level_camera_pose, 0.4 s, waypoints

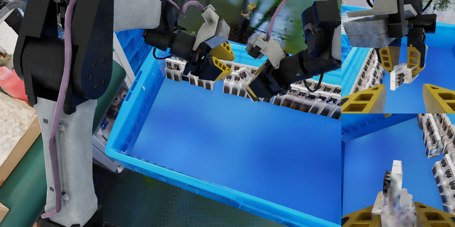R 120 555 351, -67 72 19, 50 25 83, 25. L 59 495 369, 88 41 -25, -24 -7 -97, 37. Camera 745, -13 88 45, 99 14 0
R530639338433572519550525583025 L515624342588541475476493403037

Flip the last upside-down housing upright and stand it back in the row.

R530638338433571519529502596000 L516625342588540475473499404037
